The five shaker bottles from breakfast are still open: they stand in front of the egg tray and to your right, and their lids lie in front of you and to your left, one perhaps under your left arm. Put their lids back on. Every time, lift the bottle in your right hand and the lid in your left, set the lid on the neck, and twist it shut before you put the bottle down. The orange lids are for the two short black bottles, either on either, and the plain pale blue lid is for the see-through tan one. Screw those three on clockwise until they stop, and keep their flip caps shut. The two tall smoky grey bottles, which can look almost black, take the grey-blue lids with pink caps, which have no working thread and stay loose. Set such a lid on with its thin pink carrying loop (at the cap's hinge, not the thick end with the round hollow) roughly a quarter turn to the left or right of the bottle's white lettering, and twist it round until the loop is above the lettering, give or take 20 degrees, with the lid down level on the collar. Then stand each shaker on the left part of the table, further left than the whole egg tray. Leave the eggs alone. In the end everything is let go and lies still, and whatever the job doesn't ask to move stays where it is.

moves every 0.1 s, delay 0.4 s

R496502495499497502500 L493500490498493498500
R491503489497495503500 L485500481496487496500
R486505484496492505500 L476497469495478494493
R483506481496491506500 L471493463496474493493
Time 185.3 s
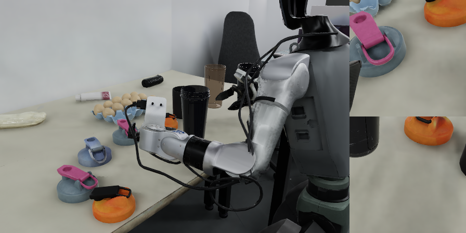C522 R540581483411529466463496593082e616567468 L484578431487526596598519508082e531566365

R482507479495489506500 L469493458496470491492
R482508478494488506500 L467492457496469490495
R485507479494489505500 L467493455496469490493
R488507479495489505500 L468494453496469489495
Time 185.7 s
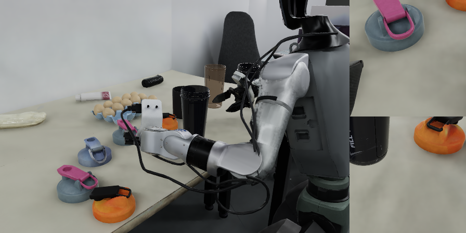C522 R536582479412524460458498591082e613568468 L479580423472533590596514524078e532564362

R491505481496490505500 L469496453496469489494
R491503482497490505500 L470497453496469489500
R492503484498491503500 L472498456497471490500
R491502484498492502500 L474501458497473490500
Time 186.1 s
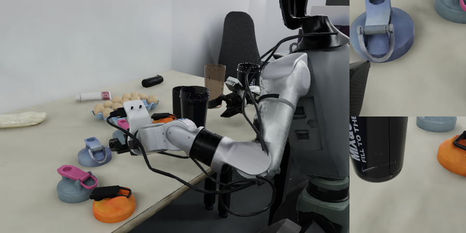C522 R531584472416514447447501585082e605570467 L468578409447543573582506556070e533562359

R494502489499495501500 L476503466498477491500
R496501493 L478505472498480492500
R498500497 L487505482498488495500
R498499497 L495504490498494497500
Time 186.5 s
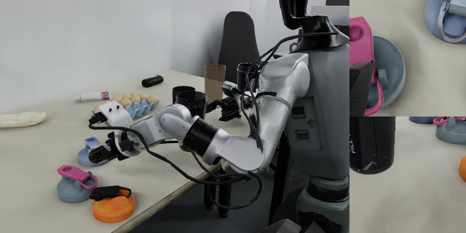C522 R528585467422507438438501579082e600571466 L458578394431553549558501581065e529560360

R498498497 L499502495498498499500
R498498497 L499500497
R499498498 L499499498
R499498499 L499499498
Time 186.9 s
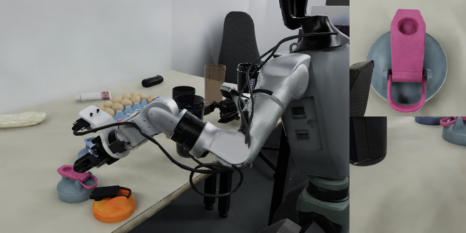C522 R527586465423506437437502577082e598571466 L451579387427559535542497591065e524558363

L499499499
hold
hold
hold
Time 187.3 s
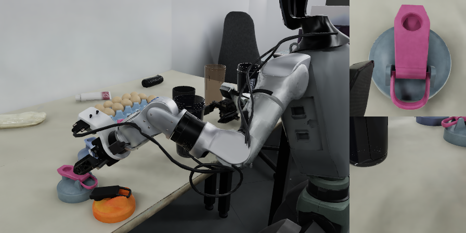C522 R526585465423506436436501577082e598571466 L451579387427560534540497591065e524558363

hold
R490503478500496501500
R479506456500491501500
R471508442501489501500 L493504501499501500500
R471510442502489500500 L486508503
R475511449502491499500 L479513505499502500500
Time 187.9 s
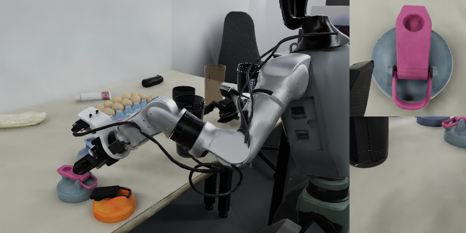C522 R526585464424506435435501576082e597571466 L451579387427560533540498592065e524558363

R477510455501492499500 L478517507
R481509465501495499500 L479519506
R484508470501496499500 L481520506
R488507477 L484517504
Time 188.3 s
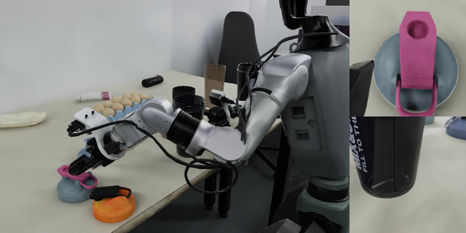C522 R516586445433504426426500567082e589572461 L448580387427560533540499591065e522557365

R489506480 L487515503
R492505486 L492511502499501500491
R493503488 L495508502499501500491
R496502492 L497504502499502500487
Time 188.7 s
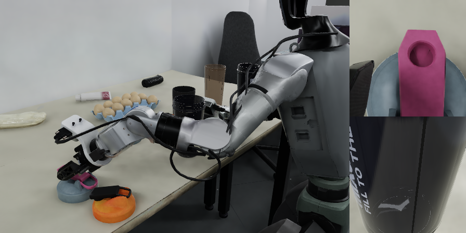C522 R509588433438505422422499562082e581571457 L440585390427560534541499591065e517555370

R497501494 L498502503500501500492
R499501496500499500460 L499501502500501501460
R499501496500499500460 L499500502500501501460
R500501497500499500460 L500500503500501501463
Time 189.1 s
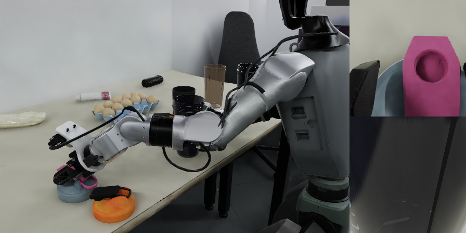C522 R506589429438506422422499562082e577569455 L437589390428561533541499591056e514554374

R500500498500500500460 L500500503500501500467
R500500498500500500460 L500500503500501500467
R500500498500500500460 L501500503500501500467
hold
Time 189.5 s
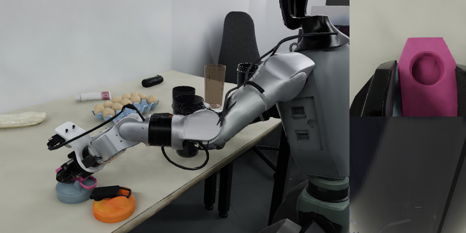C522 R506589428438506422421499562069e576569455 L437589390427560533541500591034e514553375

hold
hold
hold
R501498500 L503490506501505500490
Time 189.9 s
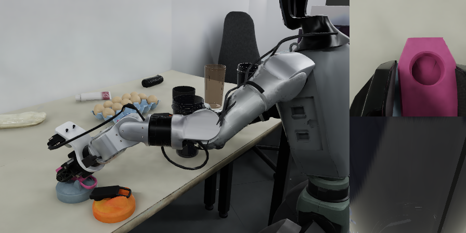C522 R506589428438506421421499562069e576569454 L437589391428560533542500591034e514553375

R500495501 L507480511501511501490
R501489510501502502490 L517471523501519502490
R500484519501504503490 L525467534502525504490
R503481532502508504490 L536467544503531504490
R504480542501512505490 L542465548504533504490
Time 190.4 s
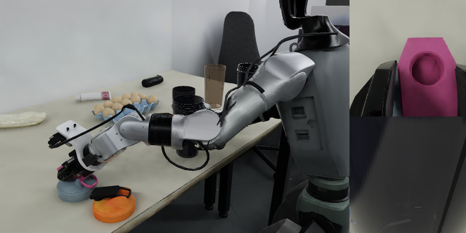C522 R506589427438506422421499562069e577569454 L438588392429561536545500589034e514553374

R509483550502516506490 L547465549504535505490
R511485552502519506490 L550467549504535505490
R515487552502522506490 L552469546504535505490
R517488552503523505490 L554470546504535505490
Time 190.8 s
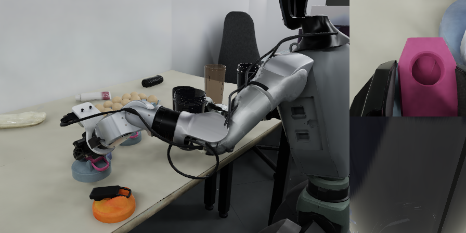C522 R507586434434507425425496566069e582571457 L447579402442559556570501572034e517552368

R520489551504524504490 L557472544504534504490
R521490551504525503490 L558474543504534503490
R523491549504525503490 L559474543504534503490
R525493549505525502490 L559476542504535503490
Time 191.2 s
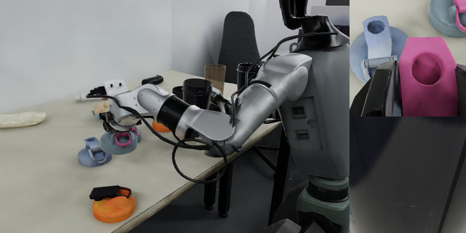C522 R512583451418505442442491581069e592574459 L465570419468554577593502537034e518551365

R527494549507525501490 L560479540504535503490
R529494550508525499490 L560480538504534502490
R529494548508522499490 L561481538504534502490
R528494547507520498490 L561482538504534501490
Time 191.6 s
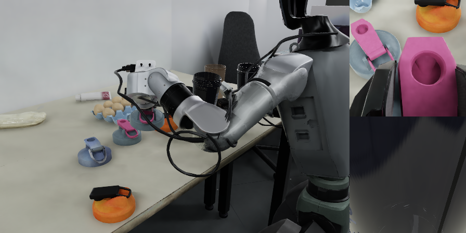C522 R520582467405505468468487594069e603575458 L485561435500550587600506496034e516549367

R525494542506518498490 L560484538503533500490
R523494539506516498490 L557485538503533500490
R519494534506513498490 L549487535502529500490
R517495532505512498490 L543487533502527500490
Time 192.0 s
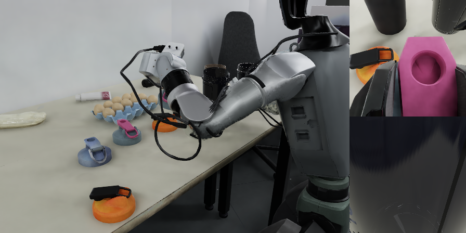C522 R529581482400507496494481598069e612575455 L506552449535545582589512456034e511547377

R512496521503508498490 L533488527502522500490
R508497513502505499490 L528489525502518499490
R505498507 L514493515501510499490
R504499505 L505496508501504499490e501493508
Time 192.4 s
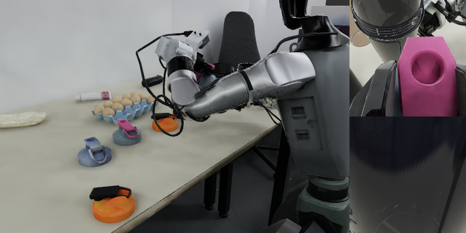C522 R535580494401509513510476596069e615574455 L528545462566542563563515424034e508545395

R504499504 L498497502e498494499
R504499504 L499495502
R503499503 L501493502
R502498502 L500493502
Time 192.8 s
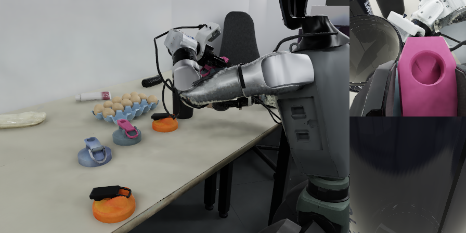C522 R537579497402510518515475596069e615574456 L537543469577541549547516413034e510542407

R501499501 L500494501
L499495501
L499497501
hold
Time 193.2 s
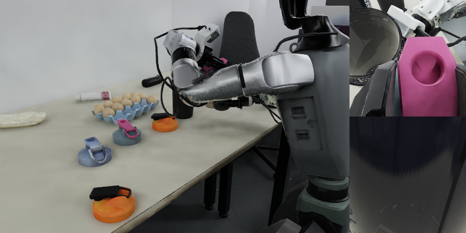C522 R537579498402510519516474595069e616574456 L536543470577542549547516413034e509541407

hold
hold
R501501501 L509497511499503504490
R503501501500500499490 L518494521498506508490
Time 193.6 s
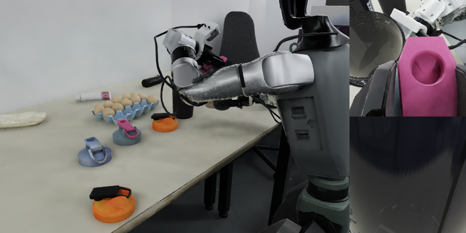C522 R538579498402510519516473595069e616574456 L536542470577540550547517413034e509541407

R504502501 L525494533496508513490
R504502501 L526497538494508516490
R503501500500499499490 L522499537493507515490
R503501500 L517502533493505514490
R502501500 L508505523495502510490
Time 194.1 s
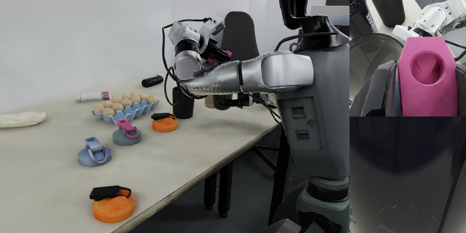C522 R538579498402510519516473595069e616574456 L541538475578543545541520411034e512536413

L502506516496501508490
L497510509496497507490
L496513507496495508490
L494516504496494507490
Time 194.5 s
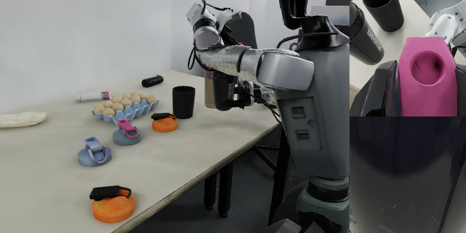C522 R539580498402512519515472595069e617573456 L552534487575557534527522406034e524525428

L495516504497495504490
L493514502498495503490
L489511500498494502490
L487508499499494501490e487501492
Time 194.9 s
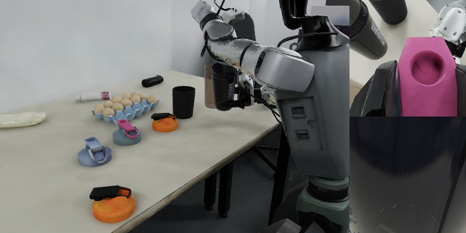C522 R539580498402511519515472595069e617573456 L553536491570562534527521406034e530521432

L488507498499495499490e487500491
L490506497500496495490
L491506497502497492490
L492507498503497490490
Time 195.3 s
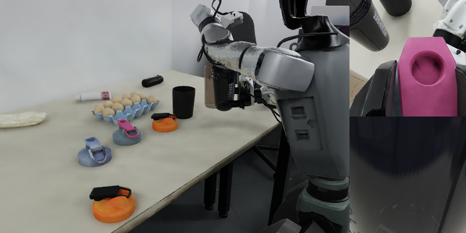C522 R539580498402511519515472595069e617573456 L550539491568563538533520408034e528523431

L494506499504497488490
L498506500504499491490
L501506501503501493490
L502506501502501497490
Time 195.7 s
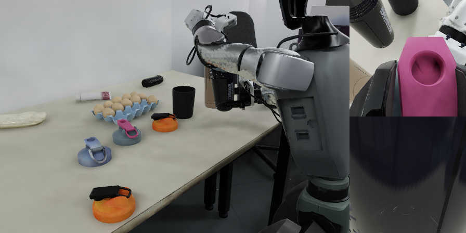C522 R540580498402512518514473595069e617573456 L547540491570557542539519410034e523525428

L503506501
L502505500
L502503500
L502502499
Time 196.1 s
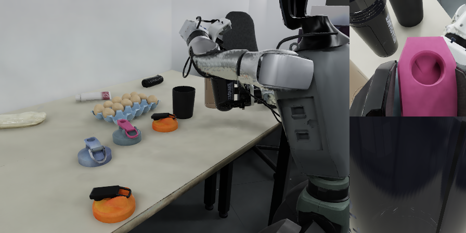C522 R540580499402512519515473595069e617573456 L546542491575547546542519411034e521529426

L502503499
L502502499
L501502499
L501502499
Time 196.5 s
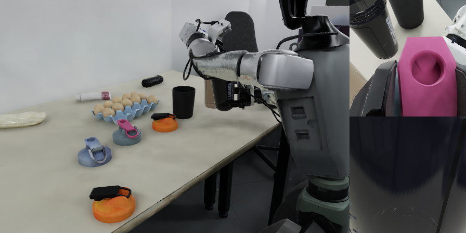C522 R540580499402511519515472595069e617573456 L546543492576546547543519412034e521530426

L501502499
L501502500
hold
R500499502498505501490 L500500505497494499490
R499498504497509503490 L498498511494487498490
R499496506495514505490 L497497516492479497490
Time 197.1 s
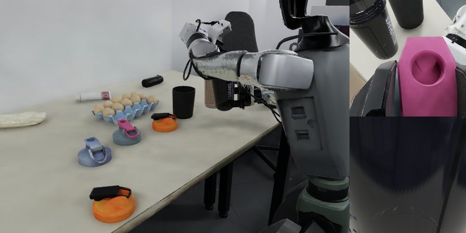C522 R540580498402511519515472595069e617573456 L547543492576546546542519412034e521531426

R499496507495516506490 L496496518491475497490
R499496508494519506490 L494496520490471497490
R499495509494520506490 L492496521489469497490
R499496509493521505490 L492497521489468498490
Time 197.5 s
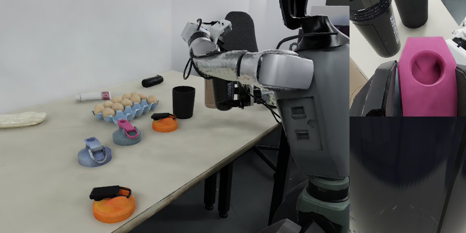C522 R539580499404510524521476595069e617574454 L547543494572547551550515415034e521530427

R500496508493521505490 L490497520489468499490
R500497507493520504490 L489498518489469499490
R499497506493518503490 L487499517490469499490
R499498504493516502490 L487500514491472500490
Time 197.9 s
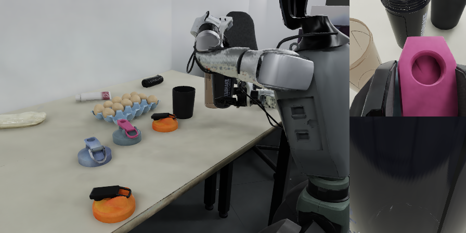C522 R539578502411505544543485589069e613576448 L546541501554552566575506434034e524526428

R498497503494514501490 L487500511492475500490
R497498500497508500490 L487501506495484500490
R497500499499503499490 L486504502497491500490
R496500497 L489503500499496501490
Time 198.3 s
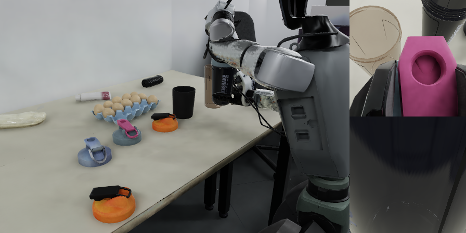C522 R539576505423505564564496577069e608578443 L546540508529560574593500463034e533521433

R497498497 L491501500500497503490
R497498497 L492500500500498503490
R496497497 L493500500500498502490
R497498498 L492500500500498502490
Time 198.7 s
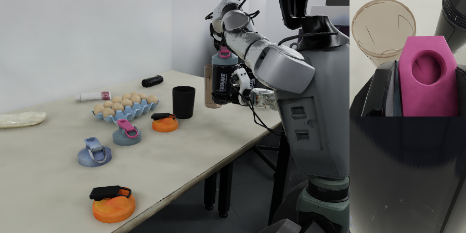C522 R540576507430509571571499570069e605578442 L545540510519564575598497478034e541515435

R498498498 L494500500
R499498499 L495500500
L497500500
L497501500
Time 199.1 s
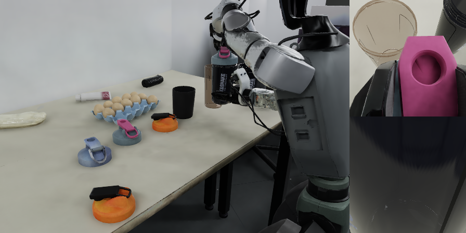C522 R539576506430509571571499570069e605578442 L544540510518564575598497479034e541515435

L498501500
hold
hold
hold
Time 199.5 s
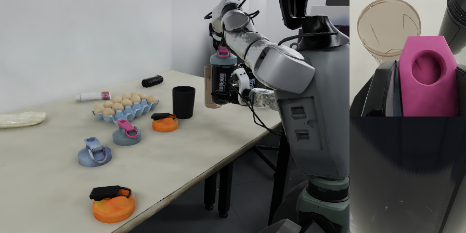C522 R539576506430508571571498570069e605578442 L543540510517564575598498479034e541515435

L500500500500500500532
L500500500500500500532
L501500500500500500528
L504500500500501499509
L504500500
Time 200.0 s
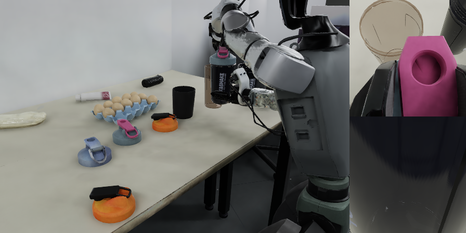C522 R539576506430508571571499570069e605578442 L543540510516564575598499480036e541515435

L504500500
L503499500
L502499500
L499493493
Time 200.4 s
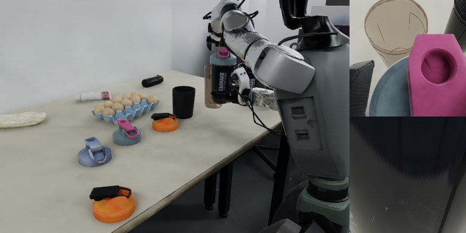C522 R539575506430507571571499570069e605578442 L542540510515564575598500481065e540515435

L498487486
L498479475
L501474470
R494495493500494500490 L499476473502504500517
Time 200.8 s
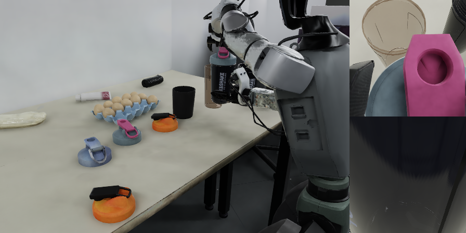C522 R539576506430508571571499570069e605578442 L542540510515564575598500481065e539516435

R489489487500488500490 L499481479503506499517
R482481478500481501490 L490481477509510498510
R478475474500477501490 L484478472513514497500
R474473468500473501490 L476477461519519496500
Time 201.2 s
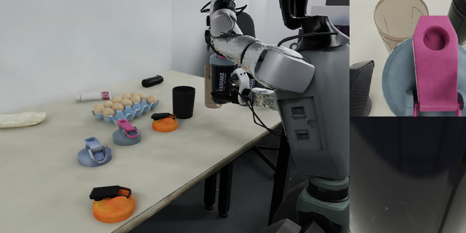C522 R539576506430508571571499571069e605578442 L539533502515564575598500481069e531517431

R473471465499470501490 L476478455523523495500e455520443
R472471462499468500490 L474488450524522493500
R471470461499467500490 L478495449524522491500
R473472464499468500490 L480504455521518490500
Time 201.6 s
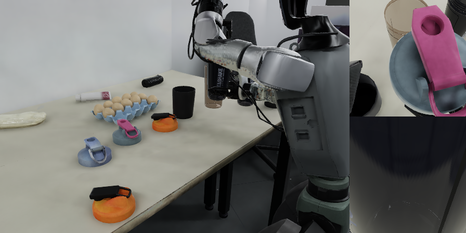C522 R533569500417508555555498584069e605578446 L532527493523555580596499472081e520520423

R474468465499469502490 L476509459519512491500
R477478469497472498490 L478506468518508493500
R480481472497475498490 L477504473516506494500
R483484477498478498490 L478500478513505494500
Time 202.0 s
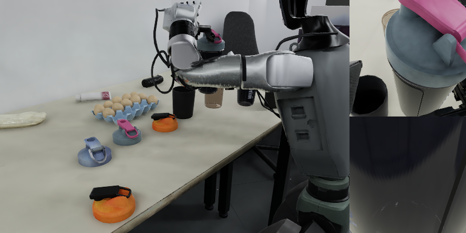C522 R522559486402507519519498598069e601575457 L519527476545532583588498453081e507531402

R485487480498481498490 L478499479511504495500
R491493490498489499490 L485496486508502497500
R497497497498495499490 L491496493505500499500
R500499502 L496495498503499500500
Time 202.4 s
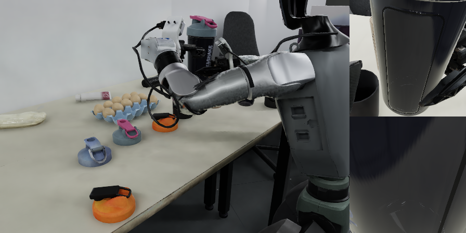C522 R514548475401506485485498599069e593570467 L512533465557513581582496443081e507541391

R500497502 L497497499
R500497503 L497497499
R500497503 L497497499
R500498503 L498497499
